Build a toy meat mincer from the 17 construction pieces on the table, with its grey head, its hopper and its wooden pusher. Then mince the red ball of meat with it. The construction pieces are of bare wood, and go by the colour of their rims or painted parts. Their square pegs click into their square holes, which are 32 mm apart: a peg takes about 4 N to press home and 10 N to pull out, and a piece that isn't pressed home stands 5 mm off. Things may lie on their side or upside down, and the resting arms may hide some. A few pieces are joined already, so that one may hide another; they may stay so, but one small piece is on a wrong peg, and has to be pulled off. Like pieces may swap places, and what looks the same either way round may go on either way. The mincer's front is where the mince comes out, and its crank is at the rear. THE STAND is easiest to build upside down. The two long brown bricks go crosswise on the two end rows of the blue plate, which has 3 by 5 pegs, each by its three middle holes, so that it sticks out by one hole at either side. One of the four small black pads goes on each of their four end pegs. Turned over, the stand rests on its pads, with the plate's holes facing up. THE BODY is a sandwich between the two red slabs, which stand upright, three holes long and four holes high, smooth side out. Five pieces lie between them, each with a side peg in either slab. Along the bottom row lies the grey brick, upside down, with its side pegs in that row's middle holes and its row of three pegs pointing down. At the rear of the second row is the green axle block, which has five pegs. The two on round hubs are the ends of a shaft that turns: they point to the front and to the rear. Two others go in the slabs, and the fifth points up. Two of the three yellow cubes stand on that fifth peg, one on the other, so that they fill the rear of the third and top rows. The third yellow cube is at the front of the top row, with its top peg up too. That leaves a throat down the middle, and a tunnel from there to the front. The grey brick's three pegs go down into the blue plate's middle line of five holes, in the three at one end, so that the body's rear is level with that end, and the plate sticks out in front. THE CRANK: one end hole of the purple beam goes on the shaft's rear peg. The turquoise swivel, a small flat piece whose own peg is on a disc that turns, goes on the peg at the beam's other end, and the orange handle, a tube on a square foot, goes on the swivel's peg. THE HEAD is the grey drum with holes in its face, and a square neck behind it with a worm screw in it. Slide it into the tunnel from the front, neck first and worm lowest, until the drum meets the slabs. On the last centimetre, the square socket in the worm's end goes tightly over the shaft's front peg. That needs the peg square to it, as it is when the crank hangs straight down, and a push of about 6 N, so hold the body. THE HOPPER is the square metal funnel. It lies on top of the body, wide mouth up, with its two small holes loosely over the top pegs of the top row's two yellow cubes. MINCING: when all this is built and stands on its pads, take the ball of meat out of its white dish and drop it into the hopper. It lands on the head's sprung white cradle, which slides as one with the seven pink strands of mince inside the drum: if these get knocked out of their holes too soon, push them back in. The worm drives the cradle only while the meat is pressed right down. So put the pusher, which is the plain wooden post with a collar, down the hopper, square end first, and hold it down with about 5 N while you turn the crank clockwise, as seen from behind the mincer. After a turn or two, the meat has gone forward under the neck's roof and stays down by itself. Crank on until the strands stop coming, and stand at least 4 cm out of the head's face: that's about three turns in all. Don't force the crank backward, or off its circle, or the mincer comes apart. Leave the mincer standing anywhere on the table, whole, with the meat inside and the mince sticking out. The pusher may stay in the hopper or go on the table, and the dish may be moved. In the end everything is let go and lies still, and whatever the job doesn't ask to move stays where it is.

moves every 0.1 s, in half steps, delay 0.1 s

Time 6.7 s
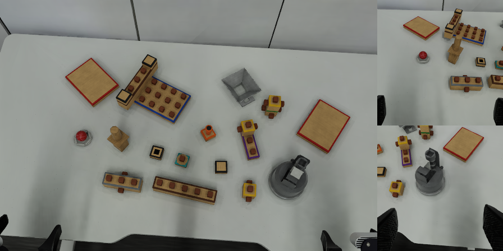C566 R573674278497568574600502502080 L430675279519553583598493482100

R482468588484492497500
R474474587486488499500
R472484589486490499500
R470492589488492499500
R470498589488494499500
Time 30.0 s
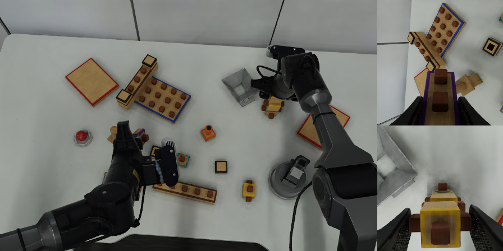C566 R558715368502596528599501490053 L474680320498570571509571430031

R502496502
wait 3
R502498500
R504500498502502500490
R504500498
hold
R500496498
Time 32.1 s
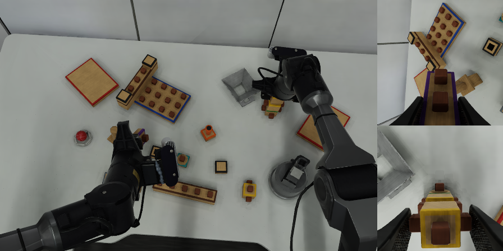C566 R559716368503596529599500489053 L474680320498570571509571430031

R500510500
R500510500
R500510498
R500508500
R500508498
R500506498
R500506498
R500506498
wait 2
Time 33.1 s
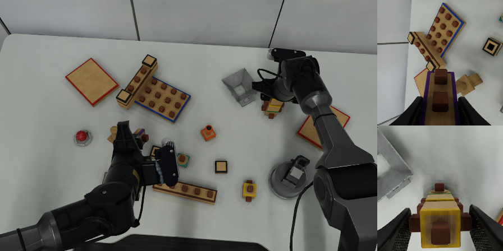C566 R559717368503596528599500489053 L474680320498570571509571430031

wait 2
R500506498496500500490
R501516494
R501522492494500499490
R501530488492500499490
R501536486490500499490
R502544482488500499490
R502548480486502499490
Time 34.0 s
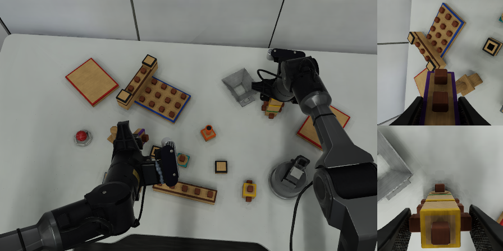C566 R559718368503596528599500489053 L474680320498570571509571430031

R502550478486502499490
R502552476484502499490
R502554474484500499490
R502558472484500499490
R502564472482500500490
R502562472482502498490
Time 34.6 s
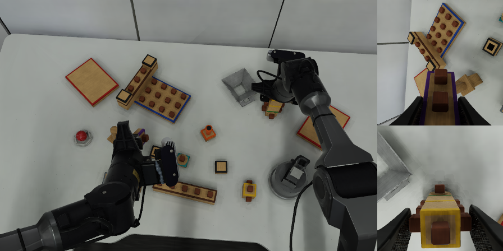C566 R559719368503596528599500489053 L474680320498570571509571430031

R502562472482502498490
R502562472482500500490
R502562472482500500490
R502562472482500498490
R502562472482500498490
R502562472482502500490
R502562472482500500490
R502562472482500498490
R500542480488500499490 L490504505498500498490
R501522488492500501490 L483510510497500494490
R500506496498500500490 L510502503492502483490
R498490502502500500490 L544488496489504471490
R498492502502500500521 L574472491487504461490
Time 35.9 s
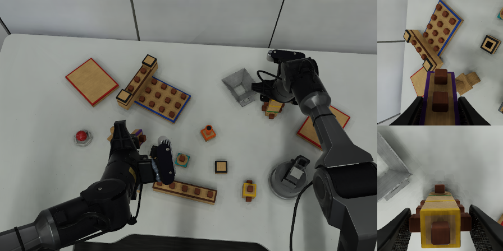C566 R559719368503596528599500489053 L474682320500572569511568428031

R498496500500500500521 L587462490486504457490
R498472496500500500518 L591460490486504457490
R497446492 L591460488484506457490
R482424483501506506500 L585458488487506461490
R468408479505512514500 L581456489489506463490
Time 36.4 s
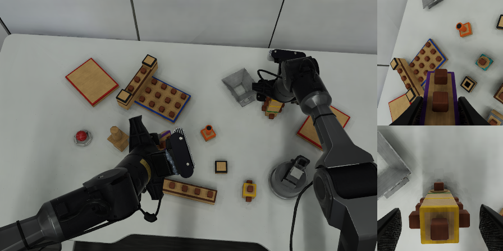C566 R559717367503596527599500488073 L489677318521577561527555421031

R460414477505514516500 L568460492491504469490
R443424471504518524479 L546470494496504478490
R432432462502520528479 L528480496499504488490
R441446465500518524488 L516486499501504492490
R438448459498520526500 L514488501501502494490
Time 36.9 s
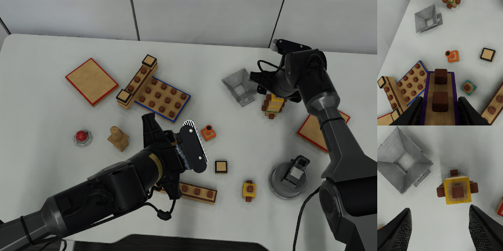C566 R551701363495595531596514475053 L497673317532576557533547418031

R436448455496522528500 L512486501501502494490
R444456459496518524500 L512488501501502494490
R442452455496520526500 L510490499
R439450451496520528500 L506492499
R446456457496518524500 L504496500
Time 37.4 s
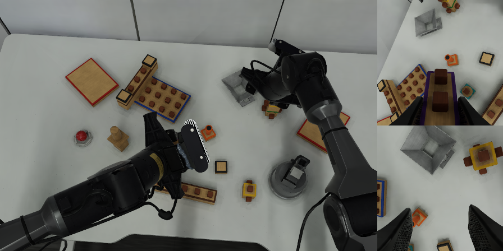C566 R543694356486594531589526462052 L499672317534575557533547418031

R444452453494518527500
R441450449493520529500
R450456452494516525500
R447454448492518527500
R445452443491518529500
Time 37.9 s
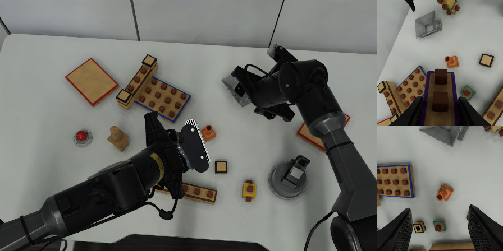C566 R533686348475592531577539449052 L499671317534575557533547418031

R453458450492516525500
R451454446490516527500
R449452440489518529500
R455458448490514525500
R455454442488514527500
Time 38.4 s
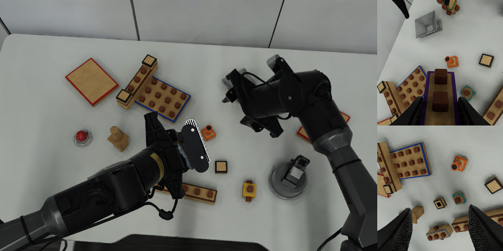C566 R525678339464588530561547436052 L499671317534575557533547418031

R454452436487516529500
R459460443488514525500
R461460443486512523500
R463462447488510523500
R467464449488510521500
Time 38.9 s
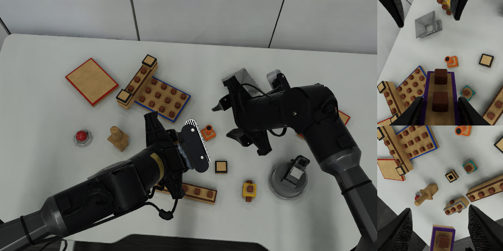C566 R518670328453584528544550425052 L499671317534575557533547418031

R472468454490508519500
R471482466491506515500
R470492475493504513500
R470498479495502510500
R473498484497502510500
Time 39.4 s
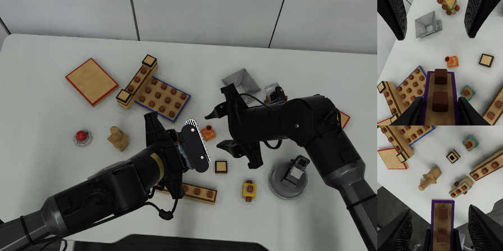C566 R514668323448582526536548420052 L499671317534575557533547418031

R475496486497502508500
R475494486497502508500
R475494486497502508500
R477496486499500508500
R483494489501500506500
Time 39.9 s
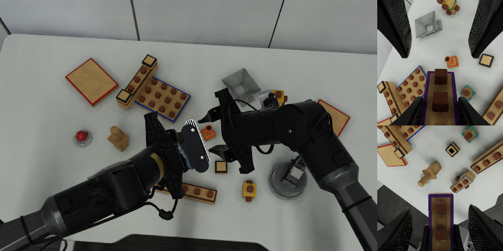C566 R510670321446581525533547418052 L499671317534575557533547418031

R487492491
R489488493
R491488493
R491488493
R491488493
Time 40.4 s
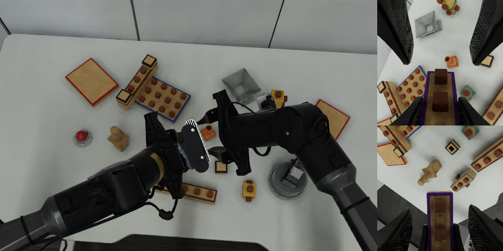C566 R509670321446580525532547418052 L499671317534575557533547418031

R493490495
R496494496
R498496498
hold
hold
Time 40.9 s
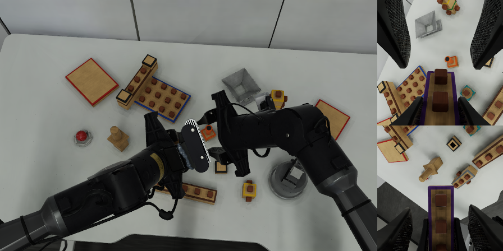C566 R508669320445579525532548418052 L499671317534575557533547418031

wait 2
R490512503
R483524508
R484522505
R485530507
R483534508496500500500
R483534508
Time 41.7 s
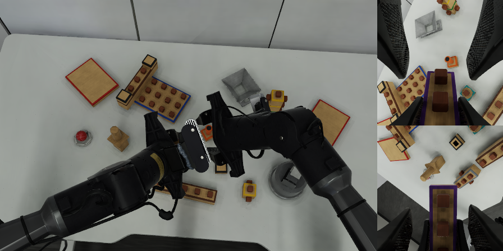C566 R506671321444578527531550419052 L499671317534575557533547418031

R489528507
R491524507
R490524505
R488526505
R486528505
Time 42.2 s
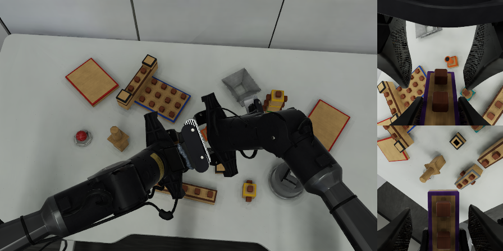C566 R503674322443578526530549418052 L499671317534575557533547418031

R488528505
R492524505
R496518502
R498514502
R498514502
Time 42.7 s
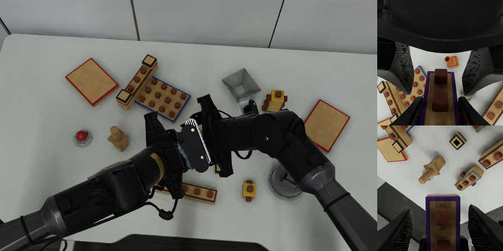C566 R502676322443578526530549418052 L499671317534575557533547418031

R498514502
R498514502498498498460
R500510502498498498460
R500506500500500500463
R500504502500500500470
R500504502500500500470
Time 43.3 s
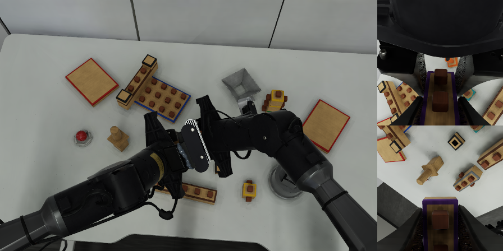C566 R502677322443579525531548418031 L499671317534575557533547418031

R502502502500500500470
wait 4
R520480496504498500490
R542458494506498499490
R560438493508498499490
R552444493508498499490 L494502501
R560436499514498499490 L484510501497496506490
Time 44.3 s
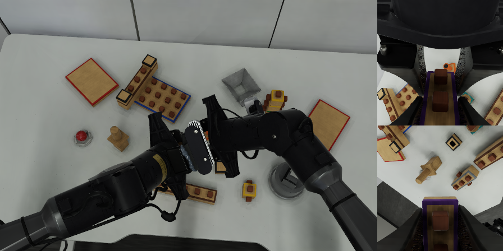C566 R506674321443579524531548418031 L503669316540572557532547418031

R568426500520498496490 L474516504495494510490
R585414503524498494490 L470520507495492512490
R573424504522498494490 L461530508493490517490
R581424511527498490490 L447544511490486521490
R594422520535500485490 L437554512488482525490
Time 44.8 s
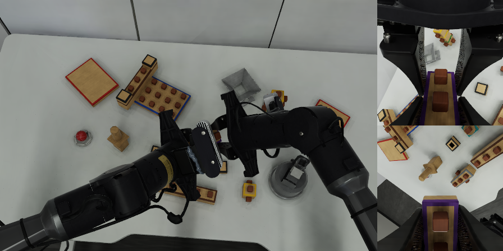C566 R512668320442578525531549418031 L509663315549566557532548418031

R611414526539500483490 L431560512487480529490
R601424527539500483490 L421568515485478531490
R616432540542504476490 L411580516483476536490
R633438552547508468490 L403588519479474540490
R625444551545508468490 L399592519480472542490
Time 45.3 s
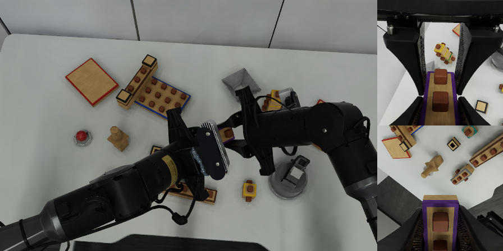C566 R518662319441577525532551420031 L514657314558558557532548418031

R615450550544508470490 L393596519478470546490
R609456551544508470490 L387602520476468548490
R607456551544508470490 L387604518476468548490
R605456551542508470490 L385604518476468548490
R605456551542508470490 L385604518476468548490
R605458551542508470490 L385604518476468548490
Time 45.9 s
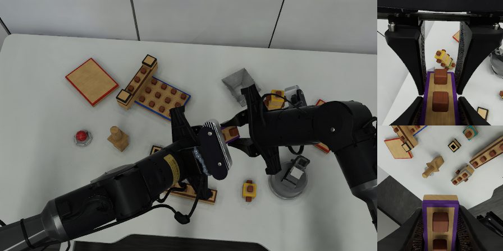C566 R520660319441577526533552421031 L516656314560556557532549419031

R605458551542508470490 L383604518476468550490
R605458551542508470490 L383604518476468550490
R605458551542508470490 L383604518476468550490
R605458551542508470490 L383604518476468550490
R605458551542508470490 L383606518476468550490
R605458551542508470490 L383606518476468550490
R500500500500500500490 L500500500500500500490
hold
R511496507506502495490 L492512503498498504490
R513496507506502495490 L488516503497496506490
R513496507506502495490 L488516503497496506521
R513496507506502495490 L488516503497496506521
R515496507506502495490 L488516505497496506518
R508496503 L494510503
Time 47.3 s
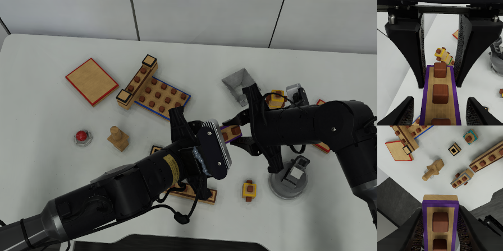C566 R522661320444578528535553422031 L515657314558558557532548418051

R502494500 L498506502
R500492498
R500494498
R500494498 L507478489
R500494498 L512454477
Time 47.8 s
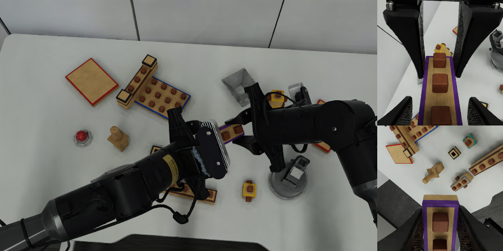C566 R522661320444578528534553422031 L514658314557559557532548418051

R500494498 L501430492504496500500
R500496498 L489416507508494499500
L481424518510492501500
L471434531510490505506
L460436542512488505506
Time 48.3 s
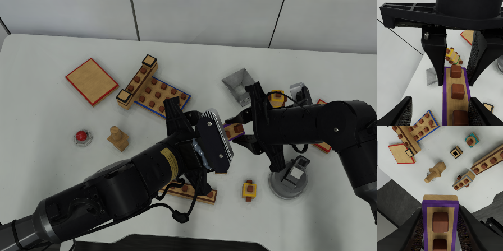C566 R522659320443577530532554422031 L513646315554559561534550421054

R500508496 L449428555516486503500
R501512494496496496490 L435422564518484502500
R505518490495494492490 L422416571520482504500
R509524483493492491490 L409410580523478508500
R510534477491488487490 L393408588525476512500
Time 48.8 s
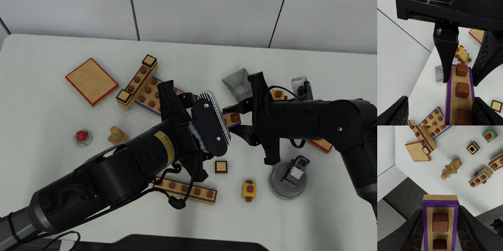C566 R519654324439570537522560423031 L510640319551559562535551422058

R513542471490484483490 L399418579525476510500
R517548464488482479490 L383414587527472512500
R521554462488480477490 L387420582527472510500
R523558460486478475490 L392422578529474509500
R522562456486476473490 L396426571529474509500
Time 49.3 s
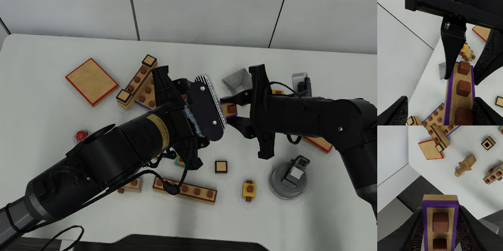C566 R518651327437566541516562424031 L508638322550562561534551421059

R524562454485476471490 L398426571531474507500
R524562456485476471490 L400426571531474507500
R524564456485476471490 L379412587533470511500
R524564454485476471490 L379412587533470511500
R526564454483476471490 L381416583533470511500
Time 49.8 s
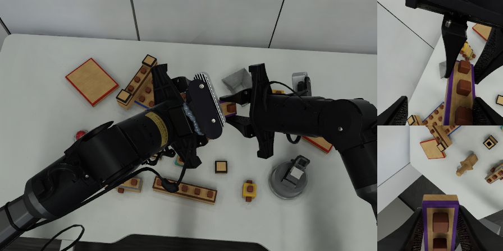C566 R518650327437566542515563424031 L508638322549562561534551421059

R526568450483474469490 L384418578533470509500
R528570449483472469490 L388416576535472507500
R528570449483472469490 L390416576535472507500
R528570449483472469490 L390416576535472507500
R528570449483472469490 L390416576535472507500
R528570449483472469490 L390416576535472507500
R528570449483472469490 L390416576535472507500
R528572449483472469490 L390416576535472507500
R528572449483472469490 L390416576535472507500
R528572449483474469490 L392416574535472507500
R527572447481474470490 L392416574535472507500
R500500500500500500490 L500500500500500500500
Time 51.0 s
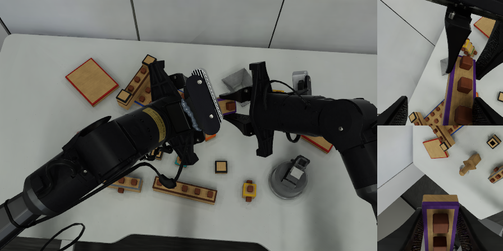C566 R518649328437565543514564424031 L507638323548563561534551421058

hold
R502508498 L491492509
R502510496 L489490509506496501500
R502510496 L489490509506496501500
R523528510493506495490 L484478495506498501500
R544546522487514493490 L476468482506498501500
R559558533485522491490 L473458472
R565566534481524492490 L460462461505504506500
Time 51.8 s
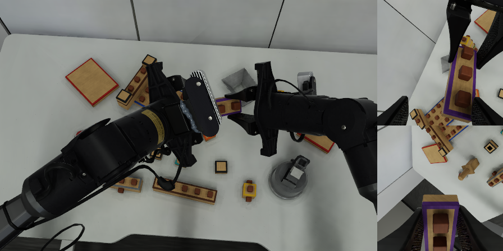C566 R522652329440567543512561422031 L505637323546564562534552422058

R563566537482528496490 L454474452503510510500
R561562537484528497490 L449488448501514516500
R563562535484528499490 L454514452500518520500
R565560534486530499490 L458536458496522524500
R565558532486530499490 L465548463494522525500
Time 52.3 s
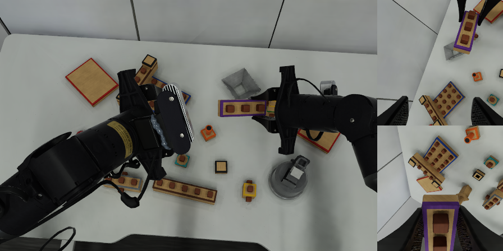C566 R537666334452576544500550414031 L494635315543567560522557421058

R567560530486530499490 L471558466492524525500
R571560526486530499490 L473564470490522523500
R570560522486530499490 L475566472490522523500
R570558518486530497490 L479570472488522521500
R572560516486530497490 L481572472486522521500
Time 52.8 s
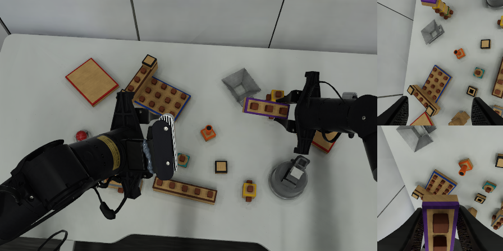C566 R551677337461581544485541410031 L487648310537578550501554416058

R571560514486530499490 L483574471484522520500
R573560508486530499490 L487576471481522518500
R573560504486530499490 L489580471481522518500
R572558502486530499490 L491582471479520516500
R570558498486530499490 L496584474479518514500
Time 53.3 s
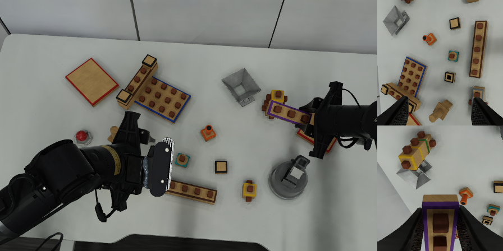C566 R566687337470586541469533411031 L483665305530589535483541410058

R570560494486530499490 L502586478477516512500
R569560490486530499490 L506590481477516510500
R550544496492522501490 L509564485482512506500
R549542492492522501490 L513562489482510504500
R553546487490524501490 L517570492480508504500
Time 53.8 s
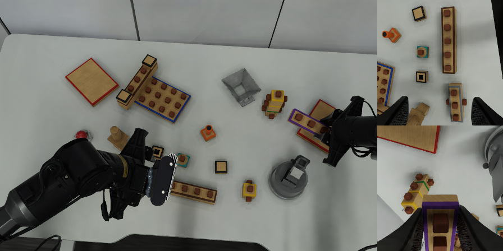C566 R577696334477589538457526414031 L481679302526594521474528408058

R563554480486528501490 L517586492476508506500
R547544488490522501490 L515564493482506504500
R547544484490522501490 L520562500484502501500
R550546477488524501490 L527566508484500499500
R560554471486528501490 L533580511480498500500
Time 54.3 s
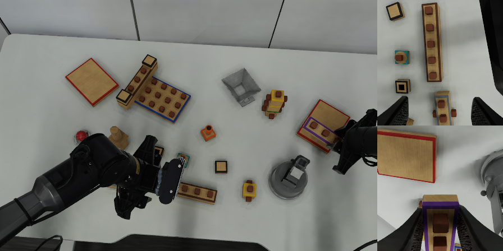C566 R587703330482592535445520419031 L483692302522597509471515406058

R544542478490522501490 L527558506484500499500
R542542474490522501490 L531554513488496497500
R546546470488524501490 L536556523488494497500
R555554461486530501490 L545566532488492495500
R540542472490522501490 L536544525492494495500
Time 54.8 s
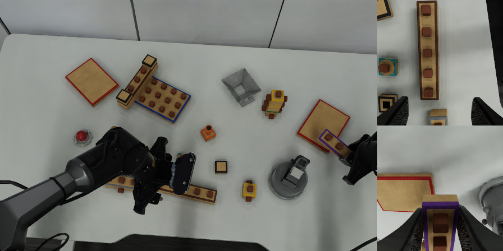C566 R598712322486595529432512427031 L489708306520598498475503403058

R537542467488522501490 L538544523497494494500
R541546460488526501490 L540552525499494492500
R546552452486530503490 L545562528499494492500
R547556444484530503490 L536542519499496494500
R543554444484530503490 L525518510
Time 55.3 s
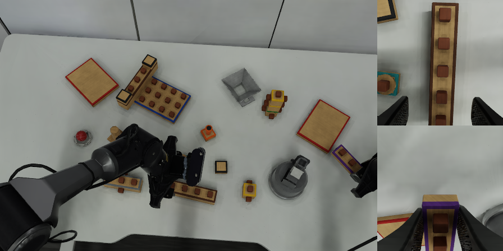C566 R606719313489597522422505438031 L494719310522597497480501402058

R537550446486528503490 L516500503
R527538461490522503490 L512496501
R518540474492514501490 L512496501
R511542483494510501490 L512496501
R509544485496510500490 L510498501
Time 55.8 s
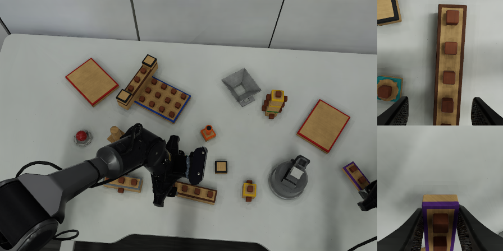C566 R611726306490598517415501447031 L495720311523597497480502402058

R507540487496508500490 L506500499
R505534492498508500490
R503528494498506500490
R503526494498506502490
R501526494
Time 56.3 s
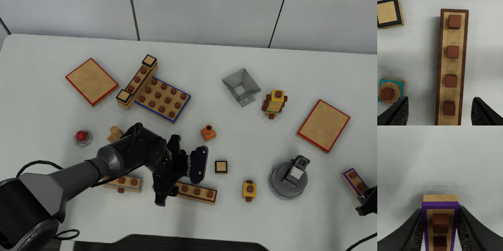C566 R612731303491598515413500450031 L496719311524597497480502402058

R501528494498506502490
R499524494500506502490
R500518496
R498512498
R498510500
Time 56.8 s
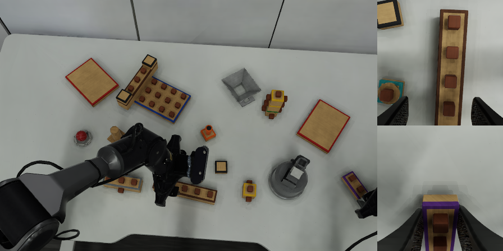C566 R613734302491598515413499451031 L496719311524597497480502402058

R498510500
R498510500
R498508500
R498504500
hold
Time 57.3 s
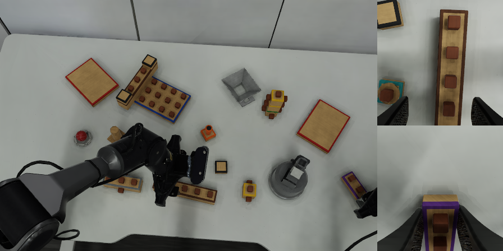C566 R613735302490598515412499452031 L496719311524597497480502402058

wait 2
R500506500 L501510488498502500500
R500510500500500502490 L502520476494504499500
R500508500 L504532478494504499500
R500506498 L504542482494502501500
R500506498 L505542488
